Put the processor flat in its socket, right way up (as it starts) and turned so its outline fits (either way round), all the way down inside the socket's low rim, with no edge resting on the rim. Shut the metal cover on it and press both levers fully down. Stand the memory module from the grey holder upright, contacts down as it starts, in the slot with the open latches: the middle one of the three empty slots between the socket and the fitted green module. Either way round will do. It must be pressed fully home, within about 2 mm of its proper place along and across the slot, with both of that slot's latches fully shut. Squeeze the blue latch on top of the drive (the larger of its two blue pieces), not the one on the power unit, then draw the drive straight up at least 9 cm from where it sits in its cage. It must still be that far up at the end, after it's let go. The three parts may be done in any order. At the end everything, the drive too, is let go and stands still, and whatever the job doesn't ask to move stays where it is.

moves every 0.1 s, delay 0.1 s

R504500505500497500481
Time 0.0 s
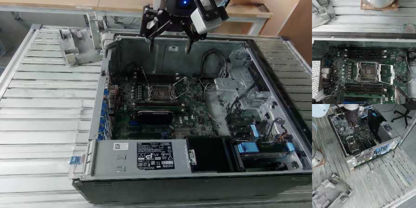C551 R516577351497600508600502507083

R507500510500495500481
R510500514500493500482
R509500513500493500500
R508500511500494499500
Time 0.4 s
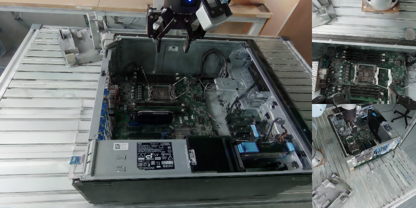C551 R519577355497600508599502514064

R508500511500494499500
R509500512500494499500
R510500514499493500500
R510500514499493500500
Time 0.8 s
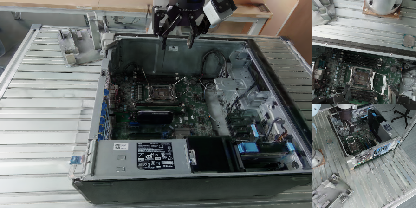C551 R522577359497600507598501522064

R510500514500492500500
R510500513500492500500
R507500510500494500500
R507500510500495500500
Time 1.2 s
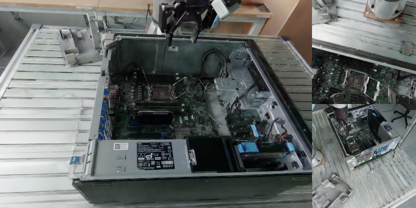C551 R525577364497600506595501531064

R508499511500494499500
R510499513500493499500
R510499513500493499500
R510499514500493500500
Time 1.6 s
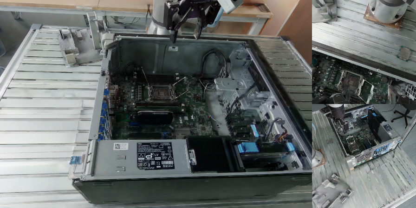C551 R528576368497600506593500538064

R509499513499493500500
R509499513499492500500
R509499513500491500500
R510498514500491499500
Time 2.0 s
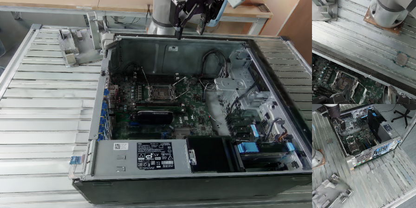C551 R531576373497600505589500546064

R509498514500491499500
R508498513500491499500
R509498513500491500500
R509498514500491500500
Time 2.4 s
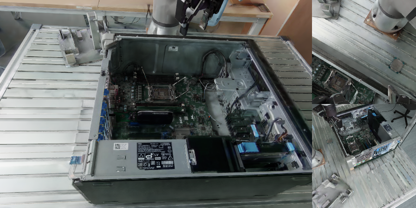C551 R535575377497600505583500556064

R509498514499491500500
R508498514500491499500
R508498513500491499500
R509500513500491499500
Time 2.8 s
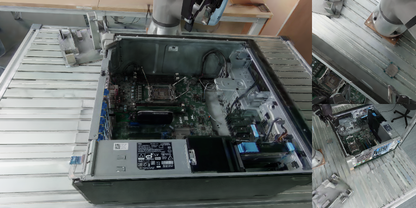C551 R538574382497600505576499565064

R510501513499490500500
R511502514499490500500
R510501514500490500500
R508501511500492500500
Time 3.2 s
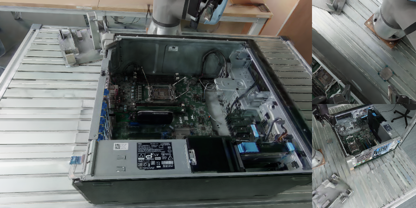C551 R541575386497600503569500573064

R508503510500492499500
R509505510500491499500
R510507511500490499500
R510506511500490500500
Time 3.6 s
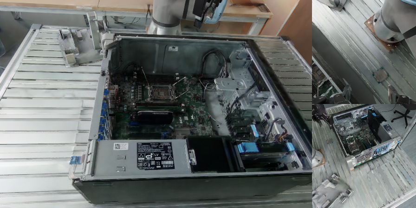C551 R544576391498600503559499581064

R508505508499492500500
R508506507499492500500
R508508507499492499500
R510510508500491499500
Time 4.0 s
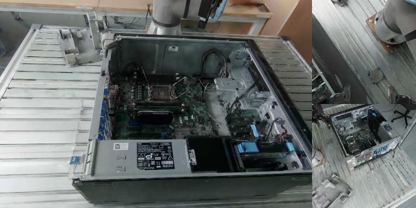C551 R547579394498600502550499586064

R510510508500491499500
R509510507500491500500
R508511507500492500500
R509511506499492500500
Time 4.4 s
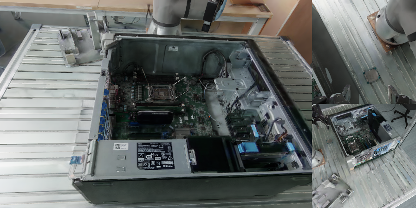C551 R551582397498600502541499591064

R509511507499491499500
R509511507499491499500
R509512507500491499500
R509512506500491500500
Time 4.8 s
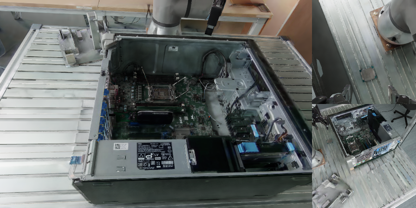C551 R554586399499600501531499595064

R509512506500490500500
R509513506500491500500
R509513506500491499500
R508512506500492499500
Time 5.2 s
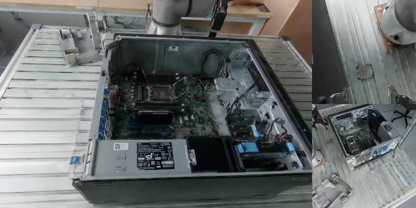C551 R557591401499600501519499598064

R507513505500491499500
R506514504499490500500
R506515504499489500500
R505515504500489500500
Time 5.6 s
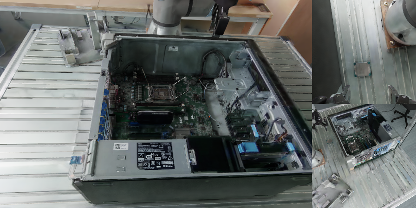C551 R560596403500600500507500600064

R503511503500492500500
R502512501500496500500
R501512500
R501514500
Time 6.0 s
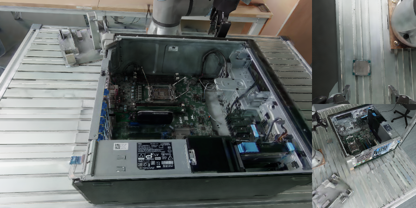C551 R561600404500600500500500600064

R500512500
R500511500
R500508500500499500500
R499508500
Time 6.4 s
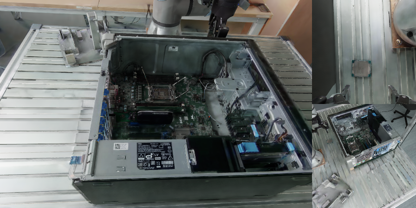C551 R561604404500600500500500600064

R499507499
R498508499
R498507498
R498506499
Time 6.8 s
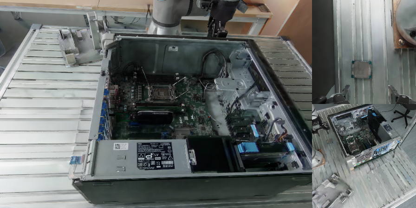C551 R560606403500600500500500600064

R499505499
R499505499
R499505499
R498504499
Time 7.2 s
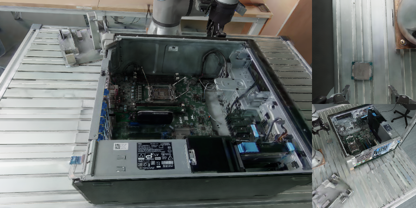C551 R560608403500600500500500600064

R499504499
R499504499
R499503499
R499503500
